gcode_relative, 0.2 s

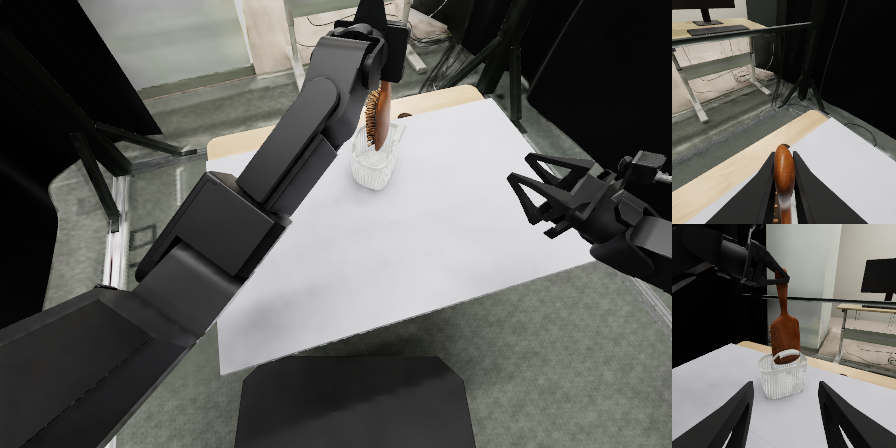R 501 -247 220, 71 70 7, 71 -71 0, 50. L 695 -49 305, 86 -40 -30, -40 -91 8, 13. Base. Camera 217 25 572, 49 2 -87, 0 -100 -2

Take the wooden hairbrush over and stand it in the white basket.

T1 G91 G1 X0.0 Y0.0 Z0.0 A0.0 B0.0 C0.0 S49.8
T2 G91 G1 X0.1 Y2.0 Z-22.9 A0.4 B1.0 C0.6 S0.0
